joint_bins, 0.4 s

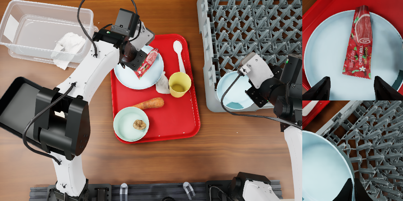R joints -11 65 56 -41 -11 -52, 316 -275 214, 64 7 -77, 56 -73 39, 4. L joints -20 118 94 -45 5 19, 442 67 106, 29 -22 -93, -65 -76 -3, 49. Camera 43 32 891, 30 -2 -95, -3 -100 1

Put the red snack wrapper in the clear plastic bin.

93 156 152 112 117 132 1 128 128 128 128 127 128 135
